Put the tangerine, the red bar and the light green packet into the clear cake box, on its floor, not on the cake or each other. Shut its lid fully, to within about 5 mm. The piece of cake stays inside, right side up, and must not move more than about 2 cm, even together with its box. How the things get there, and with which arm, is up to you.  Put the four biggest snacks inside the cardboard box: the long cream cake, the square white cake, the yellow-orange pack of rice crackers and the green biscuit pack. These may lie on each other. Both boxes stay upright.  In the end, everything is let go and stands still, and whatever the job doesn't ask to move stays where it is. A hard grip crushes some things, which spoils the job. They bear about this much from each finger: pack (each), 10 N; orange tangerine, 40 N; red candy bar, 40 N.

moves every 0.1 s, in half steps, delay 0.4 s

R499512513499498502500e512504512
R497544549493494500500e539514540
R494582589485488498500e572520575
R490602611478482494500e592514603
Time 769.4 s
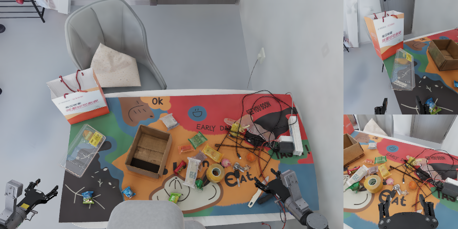C565 R593771310466557575591501541071e568745198 L381770303527560575593503464071e414741190

R503606604474482485500e594502612
R522590580475486479500e579490598
R524556549483490481500e550488564
R513520522493496491500e522494529
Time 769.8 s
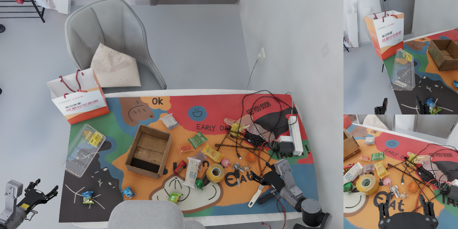C565 R592783322462563568589504546071e577747206 L381770303527560575593503464071e414741190

R503502506
hold
hold
hold
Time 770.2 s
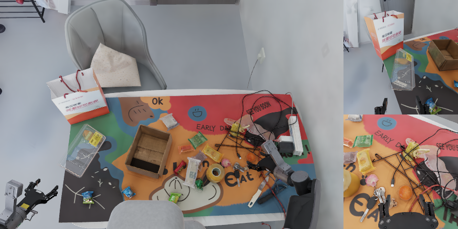C565 R595799335465576555585500553071e590746222 L381770303527560575593503464071e414741190

R500512504500500500494
R498522511501500498494
R497518510501500498488
R495518509500500500490
R494522510500500500493e507498509
R493518508e509494505
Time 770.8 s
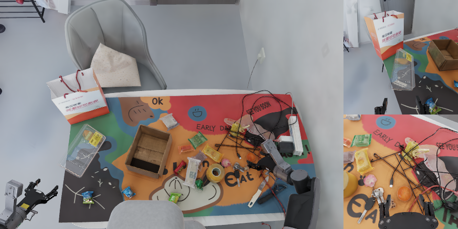C565 R596800336466576555585500553067e590746224 L381770303527560575593503464071e414741190

R494518506498498499491
R495522509500500500494
R495516509500500500494
R498508503500500500488
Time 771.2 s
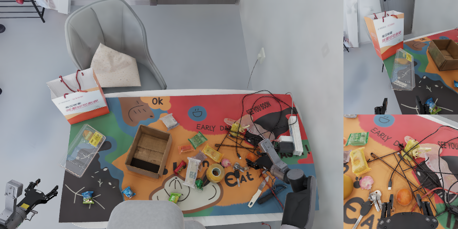C565 R595804338466576555585500552056e590747225 L381770303527560575593503464071e414741190

R499502502500500500494
R500500500500500500488
R500500500500500500488
R500500500500500500488
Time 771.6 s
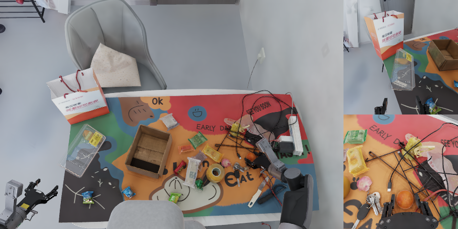C565 R594808339466577555585500553045e591747227 L381770303527560575593503464071e414741190

R500500500500500500490
R500500500500500500491
R500500500500500500494
R500500500500500500494
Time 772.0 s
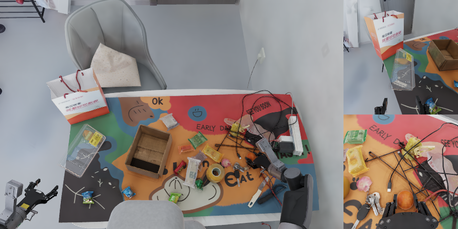C565 R594808339466577555585500553038e591747227 L381770303527560575593503464071e414741190

R496468500500500500504
R490436497
R460422486
R432428474
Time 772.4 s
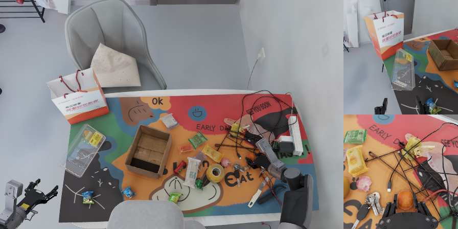C565 R594808339466577555585500553036e591747226 L381770303527560575593503464071e414741190

R414436465
R414438465
R429450470
R444460476
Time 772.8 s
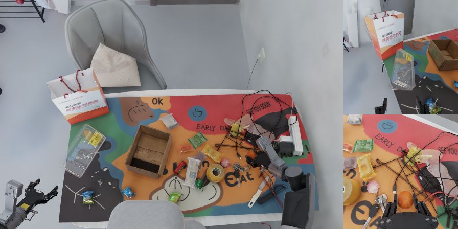C565 R589796337467577554585500552036e591745223 L381770303527560575593503464071e414741190

R472480488
R490494497
hold
hold
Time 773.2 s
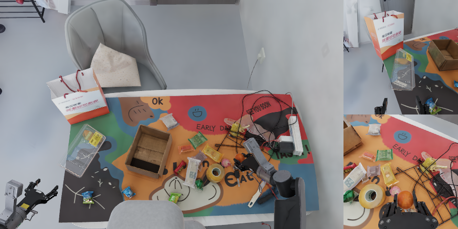C565 R573785331466577554585501552036e587745216 L381770303527560575593503464071e414741190

R494502499500498500500e500500500
R472510497500492500500e498504503
R438518496499484502500e497508510
R405522492495476504500e494514518
R382524488495468504500e492518525
R361522483497462505500e490520529
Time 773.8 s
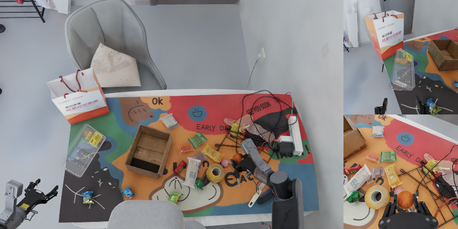C565 R570784330466577554585500553036e587746216 L381770303527560575593503464071e414741190

R344520473499458506500e489520531
R337516462500454504500e488520532
R335512449500452504500e486520536
R337504438500450504500e487520539
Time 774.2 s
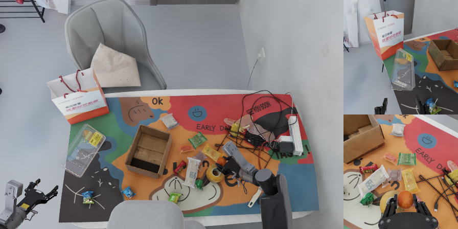C565 R548790327454578543571504570036e585749220 L381770303527560575593503464071e414741190

R346500430502450504500e487518539
R359496424505450503500e488516537
R376494420504452500500e489514535
R395490422504456500500e489512535
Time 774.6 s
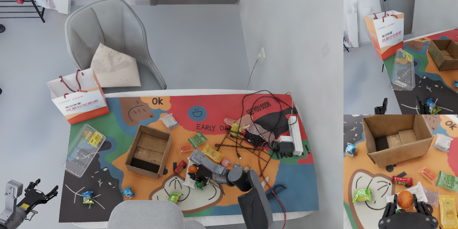C565 R520794319443577527549506587036e583752225 L381770303527560575593503464071e414741190

R413490428506462501500e490510529
R434492438506468501500e492506521
R452494451504476500500e494504518
R472496472502486501500e496504511
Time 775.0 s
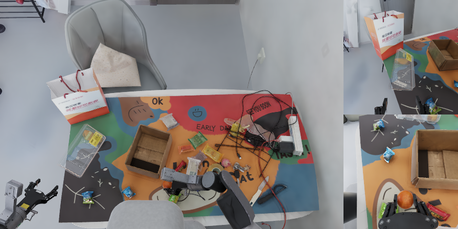C565 R491794302436577507514503599036e580755233 L381770303527560575593503464071e414741190

R488496486500494500500e499502506
R498498496
hold
hold
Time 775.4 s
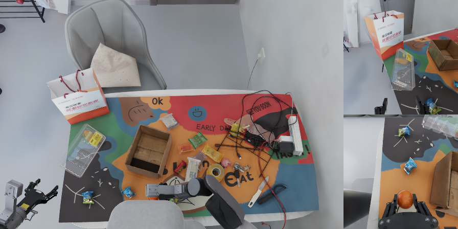C565 R482793293436577499498500600036e579756236 L381770303527560575593503464071e414741190

hold
R493508500
R487518499
R487518499
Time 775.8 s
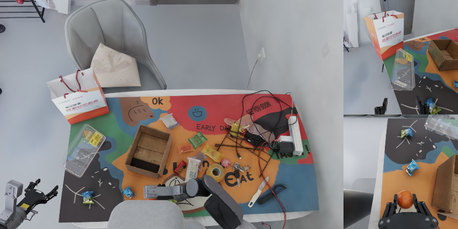C565 R481793292436577498497500600036e579757237 L381770303527560575593503464071e414741190

R485518498e514494520
R484522500e516494524
R495522501
R490520501
R484522500
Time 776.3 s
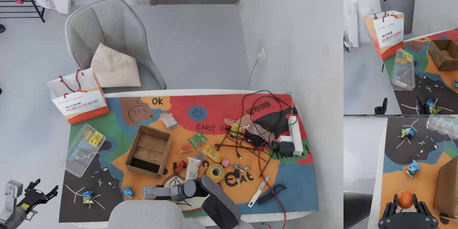C565 R478795292435576498497500600036e578757237 L381770303527560575593503464071e414741190

R487518499
R487520499e501500510
R486524501e501500510
R493522500
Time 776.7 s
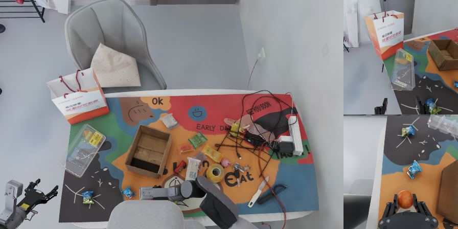C565 R476800292436577498497500600036e579757240 L381770303527560575593503464071e414741190

R490520501
R487522502
R488520500
R496510500499500502514
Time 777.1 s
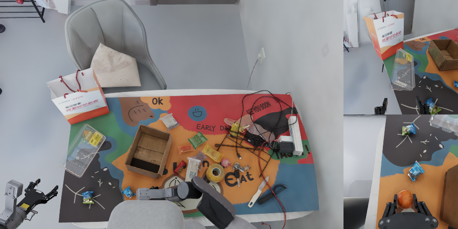C565 R474803291436577498497500600036e578757241 L381770303527560575593503464071e414741190

R497502501501500503511
R501502503502500501507
hold
hold
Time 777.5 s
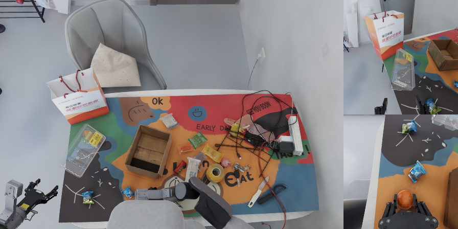C565 R472807291436577497496500600038e576758241 L381770303527560575593503464071e414741190

hold
R518472501500500500518
R534444501500500500519
R551422512501498498512
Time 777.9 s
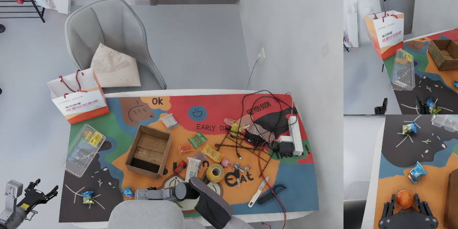C565 R471807291435576498496500600047e576758241 L381770303527560575593503464071e414741190

R564414517502496497500
R572412536504494498500
R571416542502492497500e566448562
R566424562503494495500e558442578
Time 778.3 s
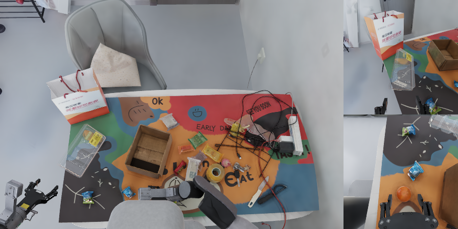C565 R476800291435576497496501600064e580756242 L381770303527560575593503464071e414741190

R565428578507494492500
R558432587506494494500
R550434592506494494500
R546436595505494496500e528428586
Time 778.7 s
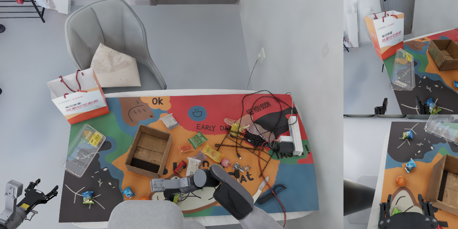C565 R490781298437577492490502599065e591747252 L381770303527560575593503464071e414741190

R546434595505494496500e535404586
R553438599505494491500
R551436598504494493500
R541446580503496495500
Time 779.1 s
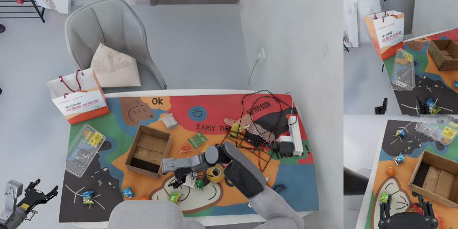C565 R499770311439579490485502599065e596739265 L381770303527560575593503464071e414741190

R536456565505498496500
R520476533
R510490515
hold
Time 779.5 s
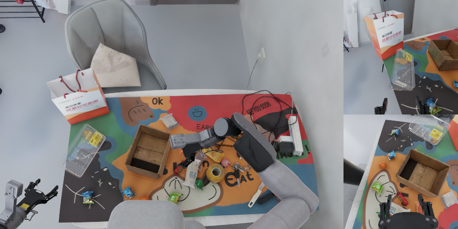C565 R508758328442580487480501598065e600721279 L381770303527560575593503464071e414741190

hold
hold
hold
hold
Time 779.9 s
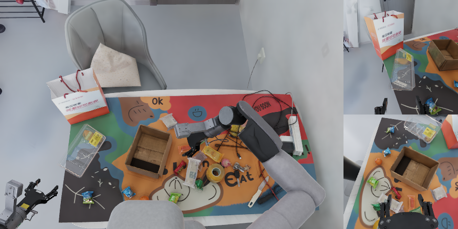C565 R512754335443581488480500598065e601713283 L381770303527560575593503464071e414741190

hold
R497506501501498498500e497498505
R496522507501496494500e493496512
R494546515503494488500e484496523
R492568521507492481500e477494531
R496584523510488476500e470490538
R503594527510482471500e465484544
R513600533513480466500e460480548
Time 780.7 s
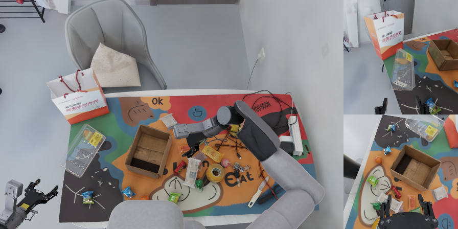C565 R511758335446583487477500597065e600713285 L381770303527560575593503464071e414741190

R526600539518478462500e455474548
R540592542519476460500e456470546
R552578549520474458500e456468544
R562562555520474458500e457466537
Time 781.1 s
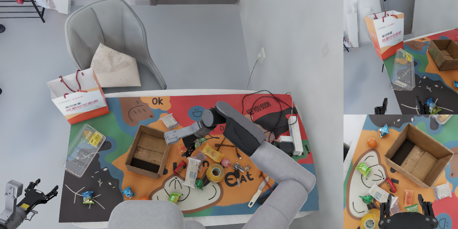C565 R512775340463592489468499595065e594710292 L381770303527560575593503464071e414741190

R562546555520476463500e460466532
R560528552517480468500e467470525
R549516543513486475500e475476518
R529506529509492485500e484486511
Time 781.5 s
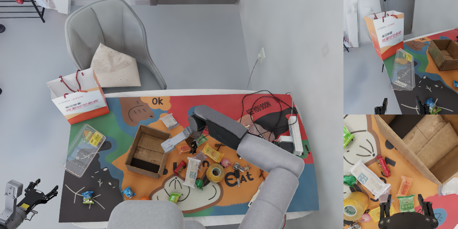C565 R521793349492600498451498587065e586705301 L381770303527560575593503464071e414741190

R511502513504496493500e494494503
R501500505
hold
hold
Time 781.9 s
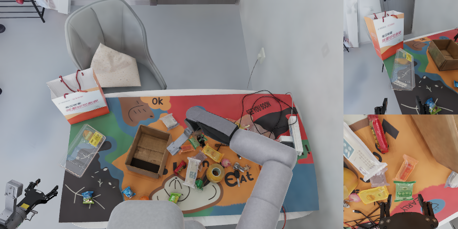C565 R532799358512599508440501580065e580700305 L381770303527560575593503464071e414741190

hold
R503510502502504501500
R507522504502508501500
R507522504502506501500
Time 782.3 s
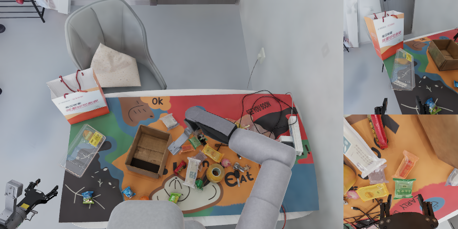C565 R533799360514599509440501580065e579700306 L381770303527560575593503464071e414741190

R503522502
R503526502e486496508
R504524500e486492508
R507520504499500497495
R501524505500500500495
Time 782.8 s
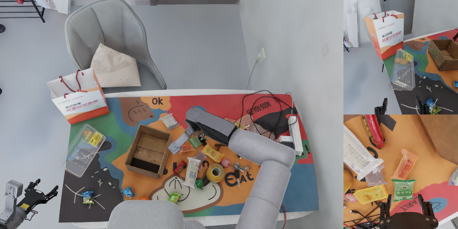C565 R534802360514598510442500582065e579701306 L381770303527560575593503464071e414741190

R500522500500500500495
R502512497500500500495
R500504500500500500495
R500502500500500500495
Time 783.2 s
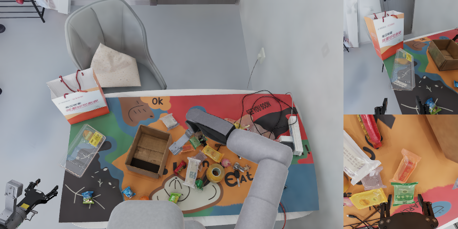C565 R534807361514598510442500582062e577701307 L381770303527560575593503464071e414741190

R500502500500500500495
R498502499500500500495
R499502497500500500495
R500500500500500500495
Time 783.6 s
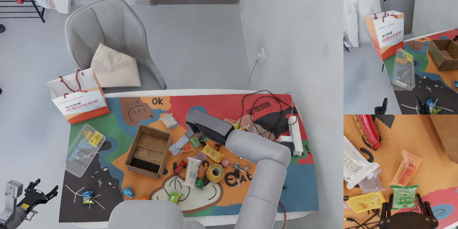C565 R535809361514598510442500582056e576702307 L381770303527560575593503464071e414741190

R500500500500500500495
hold
hold
hold
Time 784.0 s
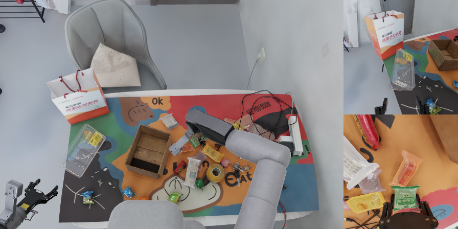C565 R534809361514598510442500582049e576702307 L381770303527560575593503464071e414741190

hold
R500500500500500500495
R500500500500500500495
R500500500500500500495
R500500500500500500508
hold
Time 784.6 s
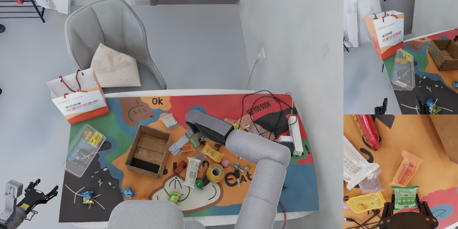C565 R534809361514598510442500582046e576702307 L381770303527560575593503464071e414741190

R498472499
R497446498
R473426491
R452422483e490444508
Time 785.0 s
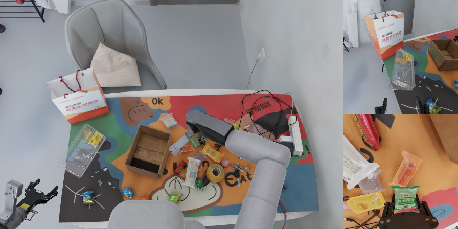C565 R534809361514598510442500582045e576701307 L381770303527560575593503464071e414741190

R435424476e478442513
R435424480
R434428475
R432432474
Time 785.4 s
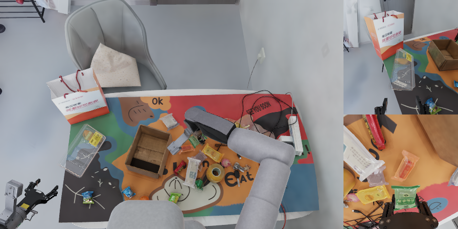C565 R532799358514599509443501582045e577697307 L381770303527560575593503464071e414741190

R443444478e465448507
R455456485e466448506
R482472499
R495488501
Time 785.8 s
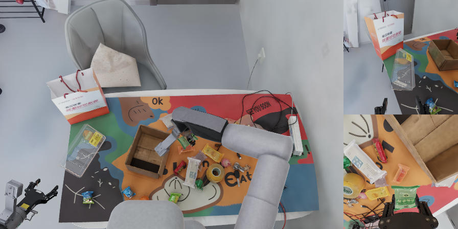C565 R519786353515598509443501582045e573687309 L381770303527560575593503464071e414741190

R500498500
hold
hold
R488500497499496502500e492498502
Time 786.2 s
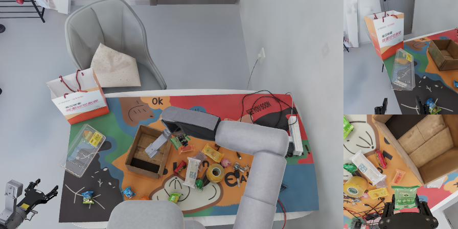C565 R512779350514599510442500582045e568680310 L381770303527560575593503464071e414741190

R458500492496482502500e474496508
R420500483494464506500e451492513
R391498468490450508500e434490514
R378498456489442507500e421488512
R379498445489442507500e418488509
R391500440489448507500e424488504
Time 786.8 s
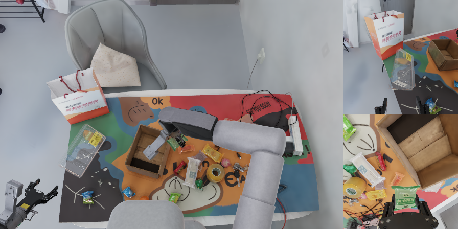C565 R506779349512599509435501576045e564680311 L381770303527560575593503464071e414741190

R415500447490458506500e439492501
R448498467494474503500e461496500
R478498487499490502500e484496500
R494498499
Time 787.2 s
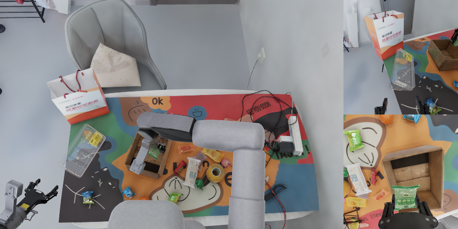C565 R483779339503600503411501545045e551678313 L381770303527560575593503464071e414741190

hold
hold
hold
R499512502
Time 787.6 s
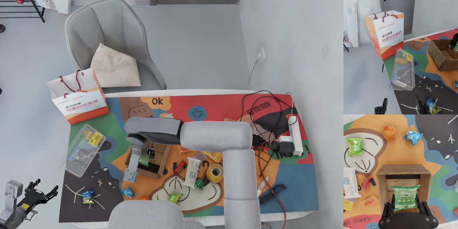C565 R474778333501600500405501531045e543677313 L381770303527560575593503464071e414741190

R499524502
R502522501
R501524498
R500528500
R501522498
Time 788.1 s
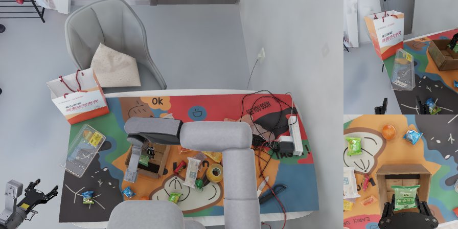C565 R473780333500600500405500531045e543677313 L381770303527560575593503464071e414741190

R501522498
R499526502
R501524498
R501522498
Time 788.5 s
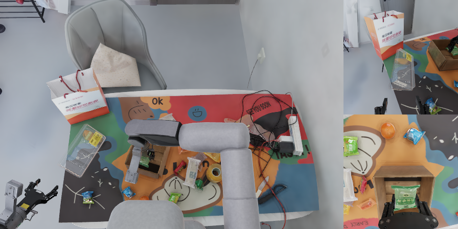C565 R474785333501600500405501531045e542680313 L381770303527560575593503464071e414741190

R500526500
R500522500e503526502
R501524498e505528503
R499528497
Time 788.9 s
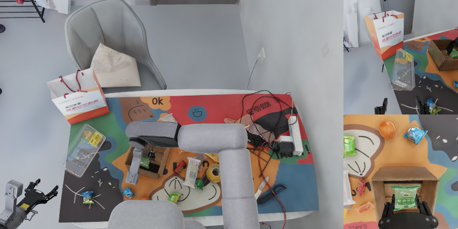C565 R474788333500600500405500531045e541683314 L381770303527560575593503464071e414741190

R500522500
R500522500
R500526500
R501522498
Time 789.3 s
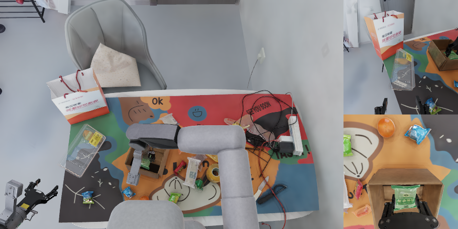C565 R474793333501600500405500530045e541686314 L381770303527560575593503464071e414741190

R499522497e504528500
R498526499e504532500
R501524494
R501522498
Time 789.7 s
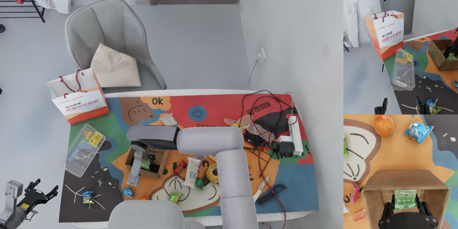C565 R474798334501600500405500531045e540690314 L381770303527560575593503464071e414741190

R500526500
R501522498
R499512497497498501514
R500504500499498502511e505512499
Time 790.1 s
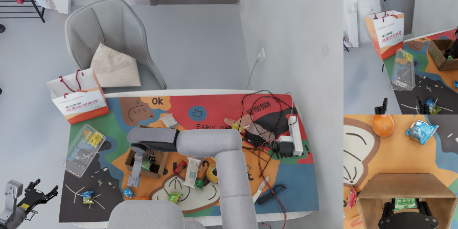C565 R473802333501600500405500530045e540694314 L381770303527560575593503464071e414741190

R500502500500500500507e507510500
hold
hold
hold
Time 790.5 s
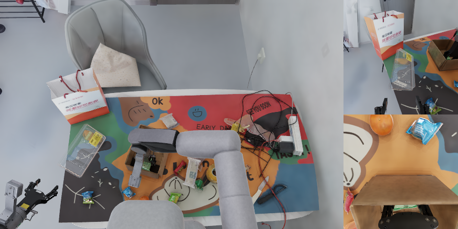C565 R473805333500600500405500530052e540696314 L381770303527560575593503464071e414741190

R500472500
R500444500
R500414504
R500400504
